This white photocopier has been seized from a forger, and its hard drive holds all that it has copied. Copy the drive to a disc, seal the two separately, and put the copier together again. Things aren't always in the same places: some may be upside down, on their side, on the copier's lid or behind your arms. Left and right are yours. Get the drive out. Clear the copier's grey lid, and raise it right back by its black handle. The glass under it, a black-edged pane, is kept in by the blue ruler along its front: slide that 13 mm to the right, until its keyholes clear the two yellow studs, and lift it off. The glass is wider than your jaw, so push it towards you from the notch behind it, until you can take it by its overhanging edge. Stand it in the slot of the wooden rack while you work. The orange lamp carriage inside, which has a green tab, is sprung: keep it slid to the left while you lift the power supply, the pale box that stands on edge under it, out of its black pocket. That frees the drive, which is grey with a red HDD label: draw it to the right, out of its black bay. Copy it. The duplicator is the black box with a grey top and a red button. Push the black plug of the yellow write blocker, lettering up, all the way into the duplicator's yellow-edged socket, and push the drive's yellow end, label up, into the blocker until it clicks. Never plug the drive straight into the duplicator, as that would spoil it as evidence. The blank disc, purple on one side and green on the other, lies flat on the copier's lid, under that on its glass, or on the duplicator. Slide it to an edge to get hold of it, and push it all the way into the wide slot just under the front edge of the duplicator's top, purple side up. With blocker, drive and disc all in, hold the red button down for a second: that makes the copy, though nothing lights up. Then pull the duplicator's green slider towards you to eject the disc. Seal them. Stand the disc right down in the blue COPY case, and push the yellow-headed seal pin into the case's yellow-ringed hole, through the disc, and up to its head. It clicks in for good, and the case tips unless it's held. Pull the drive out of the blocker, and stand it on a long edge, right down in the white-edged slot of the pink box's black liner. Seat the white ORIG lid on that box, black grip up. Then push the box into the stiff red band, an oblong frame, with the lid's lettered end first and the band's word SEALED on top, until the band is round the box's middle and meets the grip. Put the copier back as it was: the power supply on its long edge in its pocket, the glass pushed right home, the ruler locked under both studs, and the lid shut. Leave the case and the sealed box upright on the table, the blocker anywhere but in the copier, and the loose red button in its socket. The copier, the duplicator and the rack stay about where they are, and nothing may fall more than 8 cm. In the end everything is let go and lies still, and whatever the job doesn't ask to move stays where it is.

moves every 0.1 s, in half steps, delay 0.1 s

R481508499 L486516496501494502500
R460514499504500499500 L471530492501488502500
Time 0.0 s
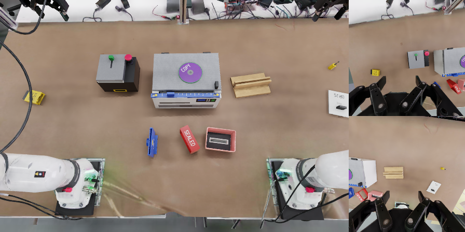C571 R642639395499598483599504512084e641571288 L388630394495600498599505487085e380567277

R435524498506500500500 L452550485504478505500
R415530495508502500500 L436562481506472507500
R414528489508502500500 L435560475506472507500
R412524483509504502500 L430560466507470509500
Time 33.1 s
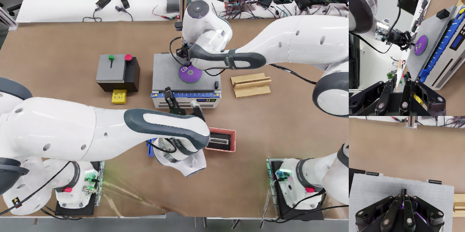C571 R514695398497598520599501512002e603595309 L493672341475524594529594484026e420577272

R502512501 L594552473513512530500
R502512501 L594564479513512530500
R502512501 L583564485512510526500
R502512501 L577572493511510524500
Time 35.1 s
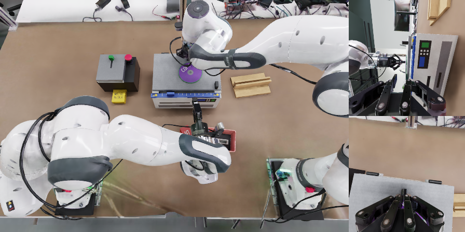C571 R514695398497598520599501512002e603595309 L519691339489502599503600499026e446604275

R502512501 L510520491502500508500
R502512501 L508520491502500506500
R502512501 L504518493
R502512501 L501510498
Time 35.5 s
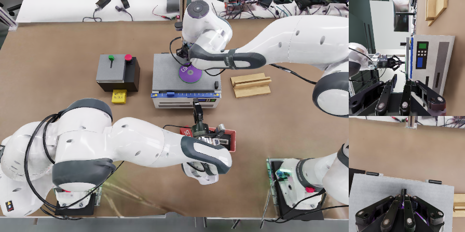C571 R514695398497598520599501512002e603595309 L521693339489501599500600500026e447605274

R502512501
R502512501 L497496503
R502512501 L497494503
R502512501 L496496501
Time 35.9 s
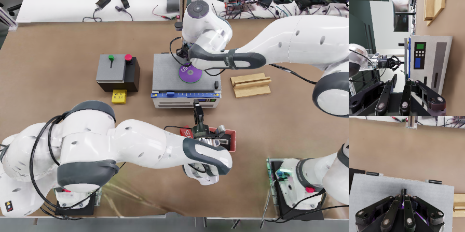C571 R514695398497598520599501512002e603595309 L521694338489500599500600500026e448607274

R502512501 L496496499
R502512501 L494498500
R502512501 L494498500
R502512501 L494498500
R502512501 L494498500
R502512501 L494498500
R502512501 L494500500
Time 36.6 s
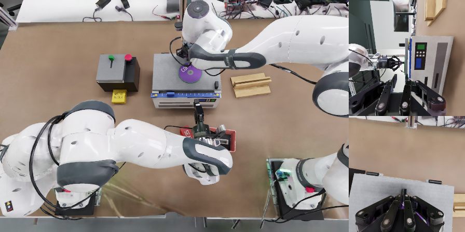C571 R514695398497598520599501512002e603595309 L522694338489500599500600500026e448607274

R502512501 L494502500
R502512501 L494504500
R502512501 L496504499
R502512501 L498504499
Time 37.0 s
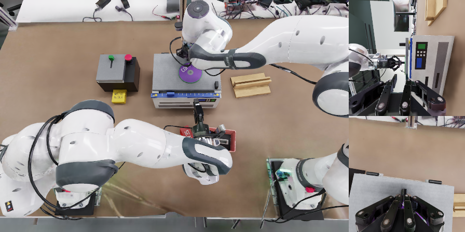C571 R514695398497598520599501512002e603595309 L521693339489500599500600500026e448607274

R502512501 L499504498
R502512501
R502512501
R501504498
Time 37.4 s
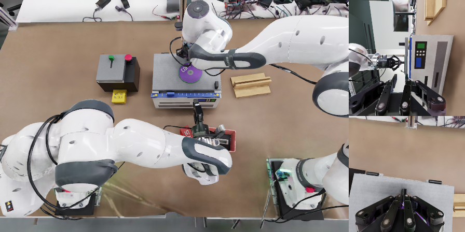C571 R514695397497598520599501512002e603595309 L521694338489500599500600500026e448606274

R503496495
R504496484
R505496474
R506496461
R509496452
R513496442
R519496436
R522496431
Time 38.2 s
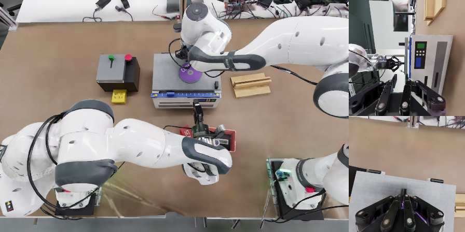C571 R513695395496598521599501514002e602594308 L521694338489501599500600499026e448606274

R525496428497506497498
R527496426497506497498
R529496425497506497498
R529496425498506499498
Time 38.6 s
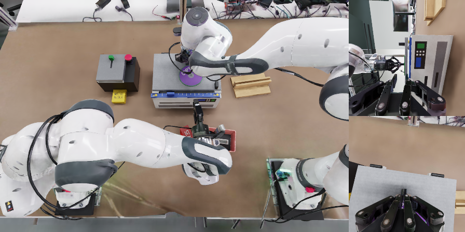C571 R513695390496598521599500514002e603592305 L521694338489501599500600499026e448606274

R529496425498506499498
R529496435498506499498
R528496438497506497498
R529496440497506497498
